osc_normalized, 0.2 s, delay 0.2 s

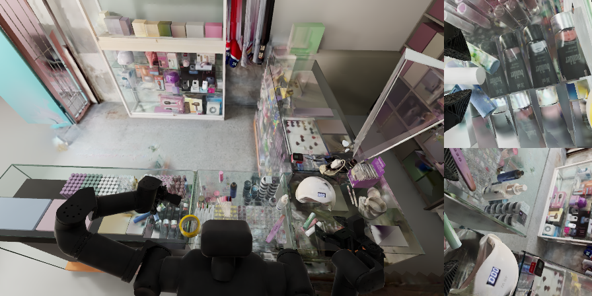R 267 -444 177, 76 29 -59, 37 -93 3, 95. L 352 370 43, 5 20 -98, -97 23 0, 40. Camera -108 -3 1114, 64 3 -77, 4 -100 0

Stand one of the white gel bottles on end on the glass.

[0.000, 0.000, 0.000, 0.000, 0.000, 0.000, -1.00, -0.001, 0.002, -0.006, 0.010, 0.002, -0.006, 1.00]
